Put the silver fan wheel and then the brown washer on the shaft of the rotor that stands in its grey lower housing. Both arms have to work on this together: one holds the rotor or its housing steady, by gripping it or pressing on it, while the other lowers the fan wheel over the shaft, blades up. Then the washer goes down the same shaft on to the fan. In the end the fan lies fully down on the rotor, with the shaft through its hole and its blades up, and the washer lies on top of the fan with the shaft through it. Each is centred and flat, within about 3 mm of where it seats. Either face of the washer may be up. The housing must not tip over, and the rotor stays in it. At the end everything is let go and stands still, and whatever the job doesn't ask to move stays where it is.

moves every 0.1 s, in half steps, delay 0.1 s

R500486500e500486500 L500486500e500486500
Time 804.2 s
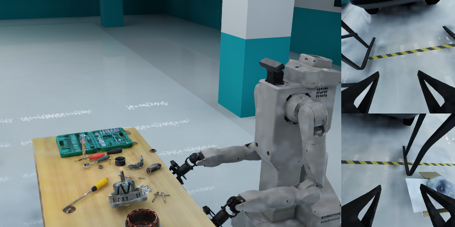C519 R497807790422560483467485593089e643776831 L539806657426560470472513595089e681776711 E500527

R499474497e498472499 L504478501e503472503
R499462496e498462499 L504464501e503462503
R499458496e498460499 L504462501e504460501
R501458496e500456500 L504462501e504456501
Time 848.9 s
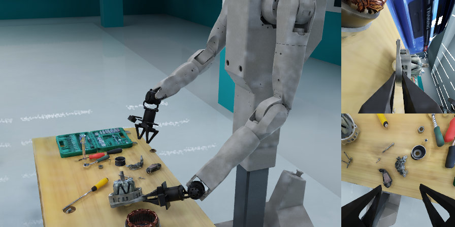C519 R468697698477593470449514585087e551618792 L471715596403523510482408535014e600635631 E500527

R504502563508508501500
R509508558508508501500
R519512562509508499500e498464544
R523512567507510498500e495458551
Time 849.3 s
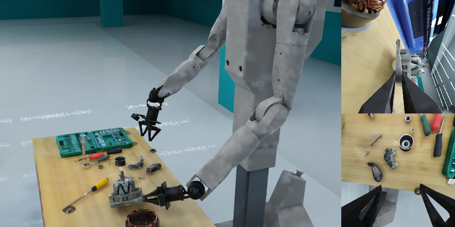C519 R470699710474594477454509588087e553614800 L471715596403523510482408535014e600635631 E500527

R514510558507506498500
R496508566509508503500
R512518563508510501500
R521524567508510501500e508474530
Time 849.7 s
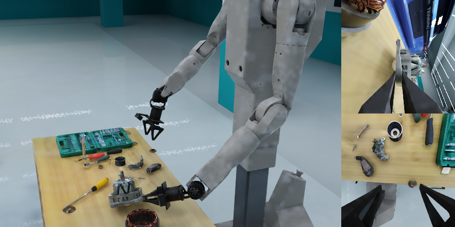C519 R472702722473595482460506591087e553609807 L471715596403523510482408535014e600635631 E500527

R528538567509510499500e507476528
R522540565510508497500
R504526548508506501500
R504526525
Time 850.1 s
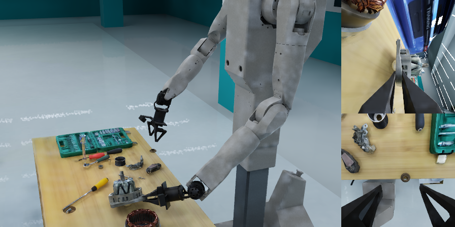C519 R477709732473596488465502594087e555606810 L471715596403523510482408535014e600635631 E500527

R502528511
R501528509503502499500
R501524503
R501518496
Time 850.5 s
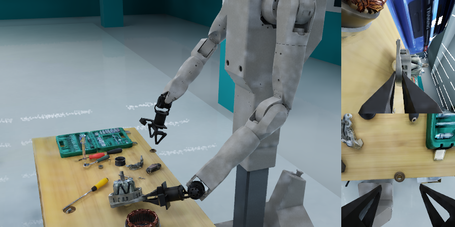C519 R477715737473596491467499594087e556607810 L471715596403523510482408535014e600635631 E500527

R499514496
R499514497
R498510499
R501510498
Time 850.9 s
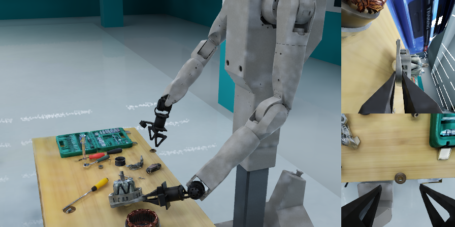C519 R477718737473596491467500594087e556608808 L471715596403523510482408535014e600635631 E500527

R501512498
R501508498
hold
hold
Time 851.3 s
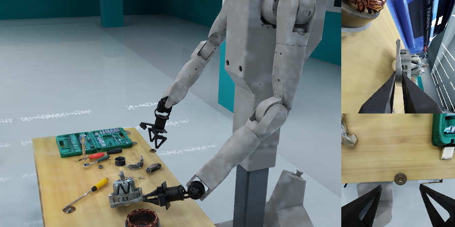C519 R478720737473596491467500594087e556609807 L471715596403523510482408535014e600635631 E500527

hold
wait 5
R496500501499500502465
R492502499497500501465
R491508501498500499479
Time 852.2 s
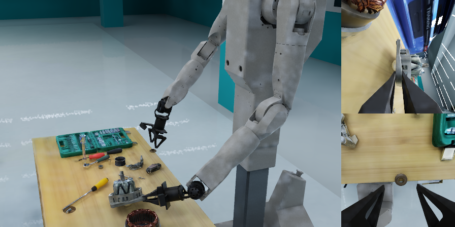C519 R477720736473596490467500594064e556610807 L471715596403523510482408535014e600635631 E500527

R490510503
R492506499
R496508499
R501510498
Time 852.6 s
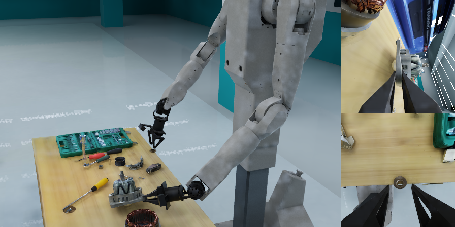C519 R476722736473596490467500594051e555610806 L471715596403523510482408535014e600635631 E500527

R502510501
R502508501
R500506500
hold
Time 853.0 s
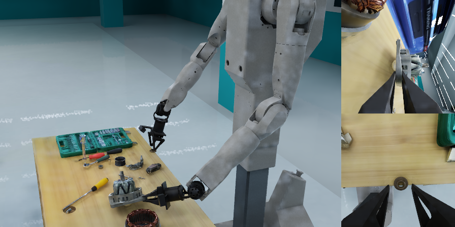C519 R476724736473596490467500594051e555611804 L471715596403523510482408535014e600635631 E500527

hold
hold
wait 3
R497500501499502502485
R499502502499502502485
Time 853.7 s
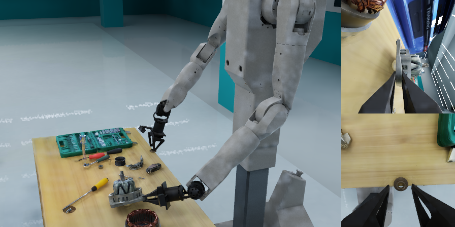C519 R476725736473596490467500594047e555611804 L471715596403523510482408535014e600635631 E500527

R499506502500500500492
R499510502
R501510503
R500506500
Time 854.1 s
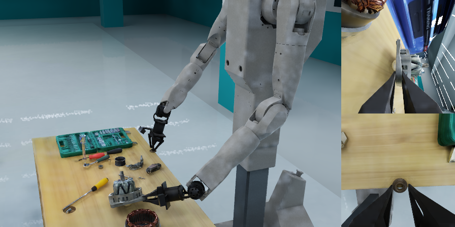C519 R475726737472596490467500594035e555612803 L471715596403523510482408535014e600635631 E500527

hold
hold
hold
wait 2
R501498498502502501465
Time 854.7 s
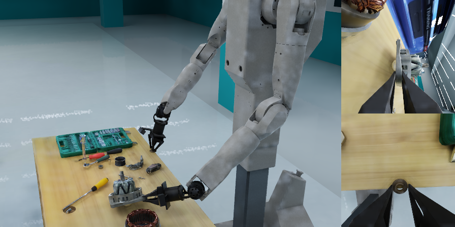C519 R475727737472596490467500594035e555612803 L471715596403523510482408535014e600635631 E500527

R500498500502502501465
R501498498500500500478
R500498500500500500478
R501498503500500500478
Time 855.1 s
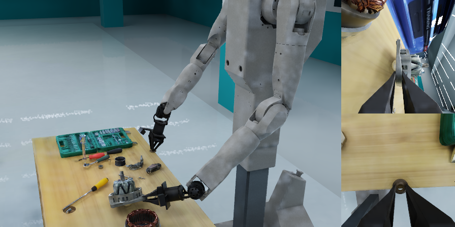C519 R475727736472595490467500595023e555613803 L471715596403523510482408535014e600635631 E500527

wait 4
R500490500
R500482500
R498458493
R494436492498500499490
R490418475496496501490
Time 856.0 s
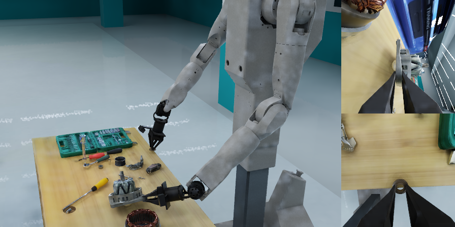C519 R475722733471595489467501595023e555611804 L471715596403523510482408535014e600635631 E500527

R488412462493492502490
R483416433489490502490
R480424417487490502490
R480444419489492502490
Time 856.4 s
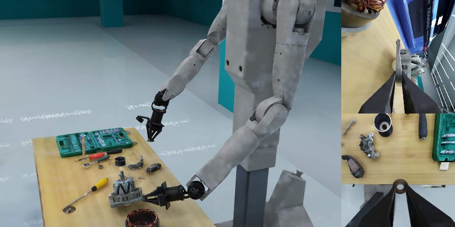C519 R473707726472594483463505593023e553608807 L471715596403523510482408535014e600635631 E500527

R480458419489492502490
R483468422489492500490
R489478452494496500490
R488482449493496502490
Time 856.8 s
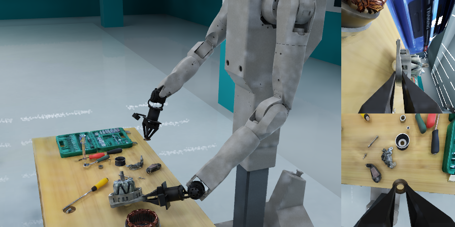C519 R469699711472593475459512590023e549610803 L471715596403523510482408535014e600635631 E500527

R486484438491494501490e471502475
R484482425491492501490e462504468
R479478444493496502490
R475474445492496504490
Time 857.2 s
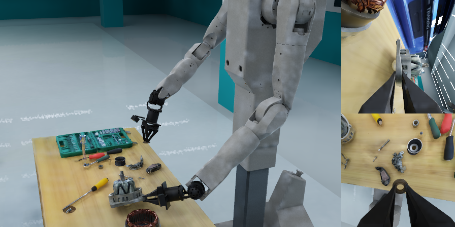C519 R468698700473592470455516588023e545612798 L471715596403523510482408535014e600635631 E500527

R481480438491494501490
R481480428491494501490
R487484445494496500490e471500473
R489482441491494501490e469496472
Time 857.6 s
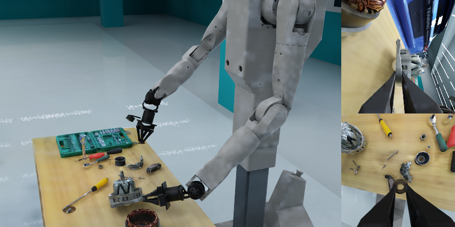C519 R464695689473590465452519586023e541614792 L471715596403523510482408535014e600635631 E500527

R482478437491494501490
R469474432492496504490
R477480450495496502490
R488480438491494501490
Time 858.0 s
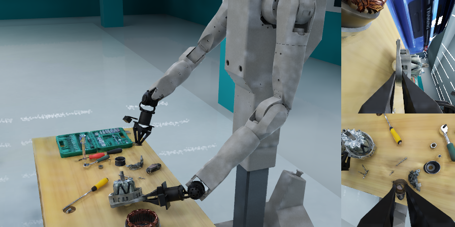C519 R460692678473587459449523583023e536615785 L471715596403523510482408535014e600635631 E500527

R489484435492494499490e470496464
R482482430493494502490e464494458
R484480448493496502490
R477472443490496503490
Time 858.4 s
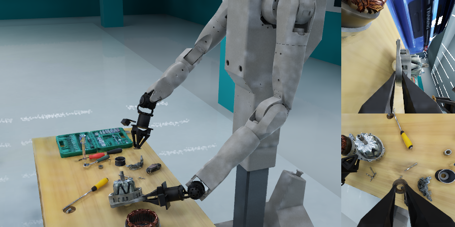C519 R460691667476586454446527579023e531615778 L471715596403523510482408535014e600635631 E500527

R480478436491494501490
R478480429493494502490
R488482443493496502490
R492478438491494501490
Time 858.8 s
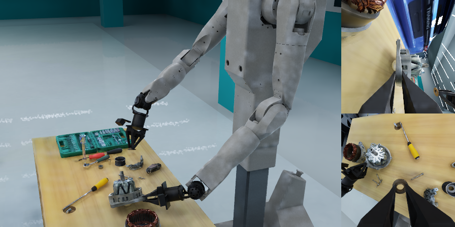C519 R455687656476583449443531576023e527616771 L471715596403523510482408535014e600635631 E500527

R489482435491494501490e470490458
R482484430493494502490e467488448
R480478449495496502490
R478474442493498502490
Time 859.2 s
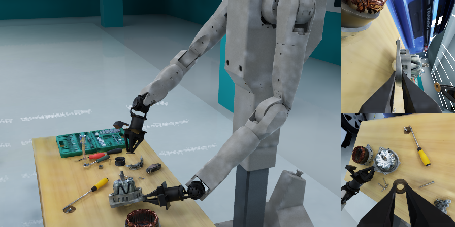C519 R454686644478580444440534572023e523615763 L471715596403523510482408535014e600635631 E500527

R483480435494496500490
R483486428496496501490
R490482444
R494488449
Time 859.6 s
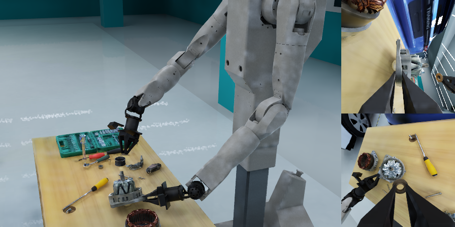C519 R450683633479578441439536570023e520615753 L471715596403523510482408535014e600635631 E500527

R494498456
R493504459
R493500466
R497502472
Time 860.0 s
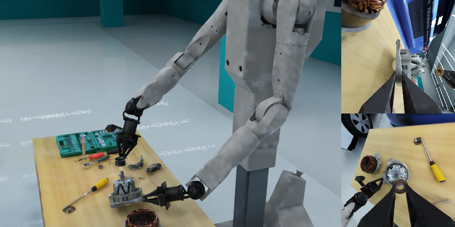C519 R449683626479578441438537570023e519615746 L471715596403523510482408535014e600635631 E500527

R502506477e491490484
R503508484e491492489
R500506489
R497502490
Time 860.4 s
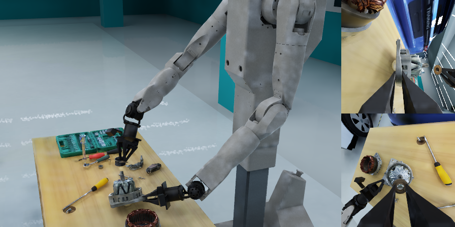C519 R450686622479578441438536570023e518614742 L471715596403523510482408535014e600635631 E500527

R500502489
R503506491
R500504494
R501500496
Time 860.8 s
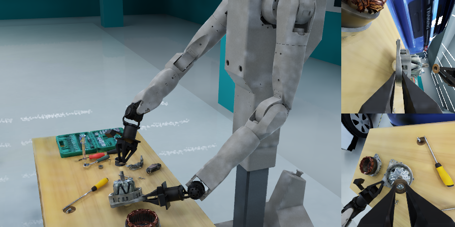C519 R449687621479578441438537570023e518614740 L471715596403523510482408535014e600635631 E500527

R501496496
R499494496
R499496497
R499494497
R501494498
R501496498
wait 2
R501498498
R499500497
R499504496497498501490
R499506496
R499508497
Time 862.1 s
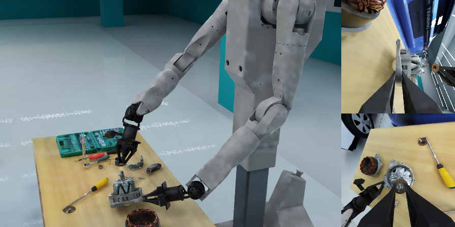C519 R449688619479577439437537569023e518614739 L471715596403523510482408535014e600635631 E500527

R499506496
R498504493
R499504491
R500506494
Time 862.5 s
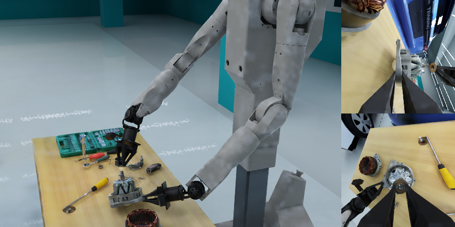C519 R449689619479577439437537569023e518614738 L471715596403523510482408535014e600635631 E500527

R499506496
R499504496
R499504497
hold
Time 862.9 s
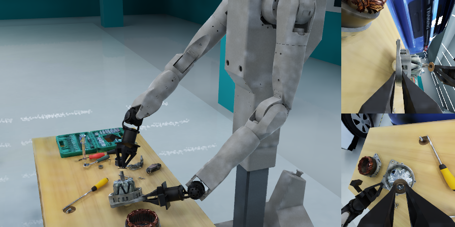C519 R449691618479577439437537569023e518614736 L471715596403523510482408535014e600635631 E500527

hold
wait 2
R502500501499502502490
R500502500
R502508501
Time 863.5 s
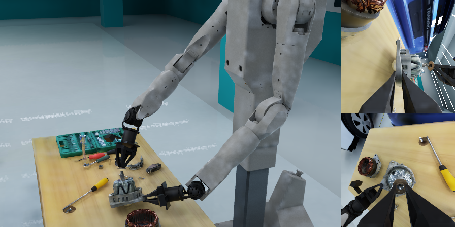C519 R448691617478576439437537569023e518614736 L471715596403523510482408535014e600635631 E500527

R503508499
R504510495
R505512493
R505512493501498496490
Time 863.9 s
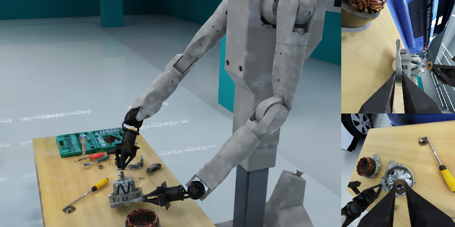C519 R448692617478576439438537569023e518614734 L471715596403523510482408535014e600635631 E500527

R506512494503498492490
R506512494505498493490
R506514494
R505512491
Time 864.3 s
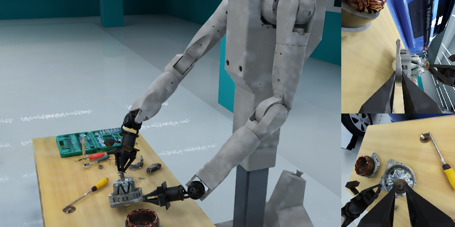C519 R449695616480578440438537569023e518614731 L471715596403523510482408536014e600635631 E500527

R501512492
R501510492
R502506494
hold
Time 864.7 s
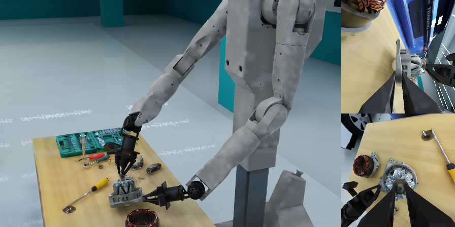C519 R449698615481578440438538569023e518613728 L471715596403523510482408536014e600635631 E500527

hold
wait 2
R501502498501498496490
R501504496505496493490
R502508494508494488490
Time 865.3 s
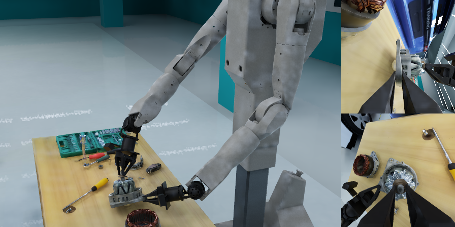C519 R449699614483579441438538569023e518613726 L471715596403523510482408536014e600635631 E500527

R503510492511492487490
R501508492510494489490
R501506492507496492490
R501506492504496495490
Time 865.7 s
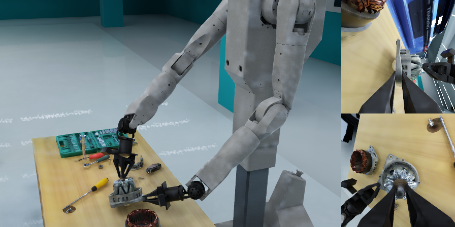C519 R449701613492583445438539568023e516610720 L471715596403523510482408536014e600635631 E500527

R501506496
R501502496
hold
hold
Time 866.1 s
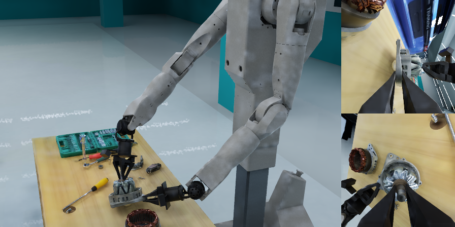C519 R450702613495584446438539568023e516608716 L471715596403523510482408536014e600635631 E500527

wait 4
R500498500500500500520 L500498500500500500527
R500498500500500500520 L500498500500500500527
R500496500500500500517 L500498500500500500522
R499494502
